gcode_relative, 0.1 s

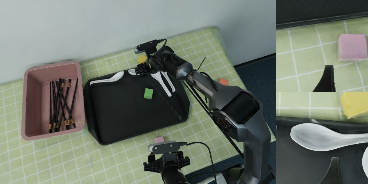R 506 -162 70, 38 0 -92, 4 -100 1, 59. L 176 -78 77, 55 -12 -83, -23 -97 -1, 61. Camera 154 21 758, 36 -13 -92, -35 -94 0

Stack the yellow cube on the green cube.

T1 G91 G1 X6.9 Y-2.3 Z0.4 A-0.1 B-0.4 C2.7 S60.3
T2 G91 G1 X0.0 Y0.0 Z0.0 A0.0 B0.0 C0.0 S61.7
